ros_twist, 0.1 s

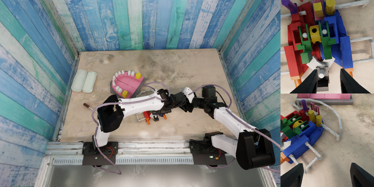R 250 -156 102, 43 72 -55, 86 -51 0, 59. L 198 -31 100, 35 7 -94, 14 -99 -2, 30. Camera -176 59 924, 50 1 -86, -1 -100 -2

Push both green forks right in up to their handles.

right_twist: {linear: {x: 0.000, y: 0.000, z: 0.000}, angular: {x: 0.00, y: 0.00, z: 0.00}}
right_gripper: {position: 0.060}
left_twist: {linear: {x: -0.018, y: -0.022, z: -0.027}, angular: {x: -0.12, y: -0.09, z: 0.13}}
left_gripper: {position: 0.030}
